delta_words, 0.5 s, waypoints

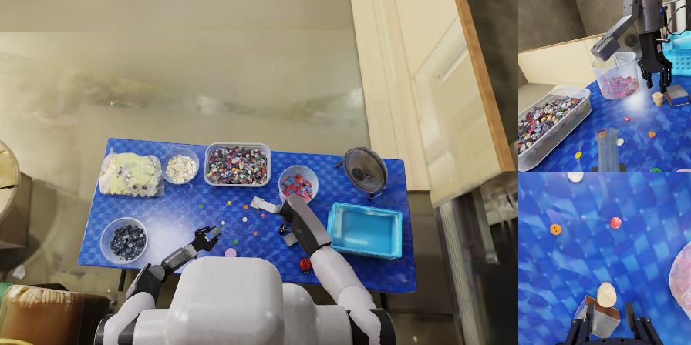R 113 1358 276, 1 100 0, 49 0 87, 38. L -151 1335 251, 72 29 63, 58 25 -78, 25. Camera 1419, 1 94 34, 100 -1 0

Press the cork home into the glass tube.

R left 3 down 30 near 1 tipaway 0 open 4 L right 0 tipaway 0 close 25
